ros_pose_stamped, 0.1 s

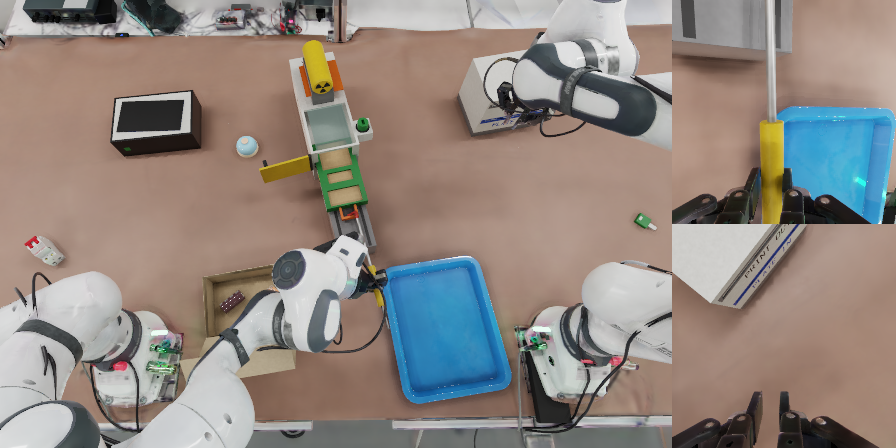R 468 -392 254, 0 0 -100, -61 -79 0, 15. L 111 -69 97, 10 -50 -86, 20 -84 51, 18. Camera -86 18 1053, 35 1 -94, -1 -100 -1
right_pose: {position: {x: 0.4677, y: -0.3922, z: 0.2543}, orientation: {x: -0.946, y: 0.325, z: 0.000, w: 0.001}}
right_gripper: {position: 0.0150}
left_pose: {position: {x: 0.1113, y: -0.0686, z: 0.0970}, orientation: {x: 0.959, y: 0.111, z: 0.021, w: 0.262}}
left_gripper: {position: 0.0177}

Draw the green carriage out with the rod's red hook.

right_pose: {position: {x: 0.4677, y: -0.3923, z: 0.2543}, orientation: {x: -0.946, y: 0.325, z: 0.000, w: 0.001}}
right_gripper: {position: 0.0146}
left_pose: {position: {x: 0.0555, y: -0.0710, z: 0.1063}, orientation: {x: 0.960, y: 0.117, z: -0.010, w: 0.255}}
left_gripper: {position: 0.0000}
